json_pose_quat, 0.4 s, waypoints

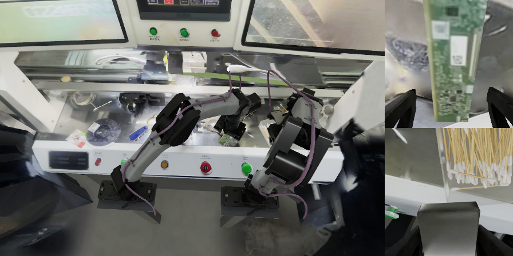R 209 -339 87, -1 1 -100, 26 -97 -1, 47. L 262 -156 17, -1 2 -100, -48 -88 -1, 65. Camera -178 -31 857, 48 3 -87, 5 -100 -1
{"right": {"position": [0.209, -0.339, 0.087], "rotation": [0.004, -0.992, -0.129, 0.003], "gripper": 0.047}, "left": {"position": [0.262, -0.156, 0.017], "rotation": [0.006, -0.968, 0.249, 0.007], "gripper": 0.065}}

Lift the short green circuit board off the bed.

{"right": {"position": [0.208, -0.338, 0.087], "rotation": [0.001, -0.992, -0.127, 0.004], "gripper": 0.036}, "left": {"position": [0.262, -0.158, 0.007], "rotation": [0.003, -0.967, 0.255, 0.005], "gripper": 0.066}}
